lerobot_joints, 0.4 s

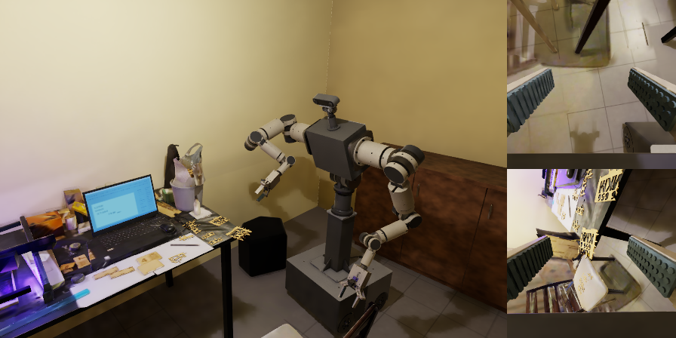R joints 4 92 129 108 3 -96 28, 566 -145 126, 86 13 -50, -41 -41 -81, 76. L joints -82 -89 109 -100 26 42 -29, 438 435 -238, 52 1 -85, -1 -100 -2, 75. Base. Camera 1519 1253 911, -52 -78 -34, -83 55 0
{"right_j1.pos": 3.6, "right_j2.pos": 92.1, "right_j3.pos": 129.3, "right_j4.pos": 107.8, "right_j5.pos": 2.9, "right_j6.pos": -96.1, "right_j7.pos": 27.7, "right_grip.pos": 100, "left_j1.pos": -82.5, "left_j2.pos": -89.4, "left_j3.pos": 109.0, "left_j4.pos": -99.6, "left_j5.pos": 25.7, "left_j6.pos": 42.0, "left_j7.pos": -28.5, "left_grip.pos": 99, "forward.pos": 0.0, "left.pos": 0.0, "turn_left.pos": 0.0}

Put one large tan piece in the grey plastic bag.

{"right_j1.pos": 3.6, "right_j2.pos": 92.1, "right_j3.pos": 129.3, "right_j4.pos": 107.8, "right_j5.pos": 2.9, "right_j6.pos": -96.1, "right_j7.pos": 27.7, "right_grip.pos": 100, "left_j1.pos": -82.5, "left_j2.pos": -89.4, "left_j3.pos": 109.0, "left_j4.pos": -99.6, "left_j5.pos": 25.7, "left_j6.pos": 42.0, "left_j7.pos": -28.5, "left_grip.pos": 99, "forward.pos": 18.5, "left.pos": 7.7, "turn_left.pos": 1.0}
